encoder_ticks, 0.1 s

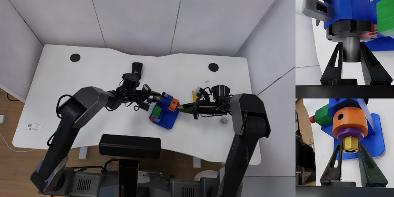R joints 0 126 -61 9 62 -46, 352 -179 93, 7 89 -44, 81 -31 -50, 24. L joints -35 136 -75 -29 -33 82, 395 -59 93, 22 -85 -49, -65 25 -72, 26. Camera 40 -35 947, 37 2 -93, 9 -100 1
2050,3477,1354,2148,2758,1526,24,1649,3601,1195,1718,1675,2977,26

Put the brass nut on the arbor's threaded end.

2051,3480,1354,2140,2763,1528,16,1649,3601,1195,1718,1675,2977,14
